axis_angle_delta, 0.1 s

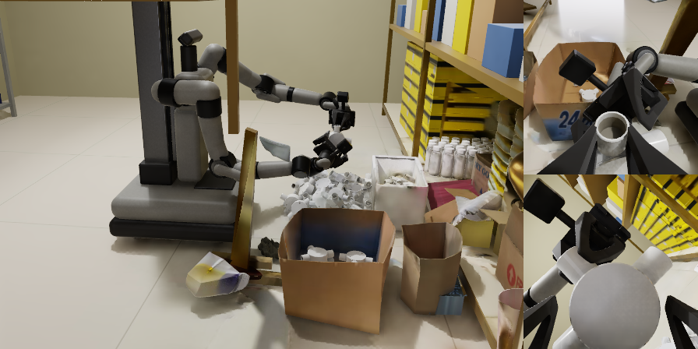R 535 9 360, 32 87 37, 68 6 -73, 88. L 541 28 407, -22 -94 -26, -98 22 3, 22. Camera 462 -1811 885, -11 93 -34, 99 11 0

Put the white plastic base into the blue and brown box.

right position: 0.0 0.0 0.0; gripper: 4.9
left position: -0.1 -0.5 -0.1; rotation: 0.83 -0.03 -0.55 1.1; gripper: 0.0
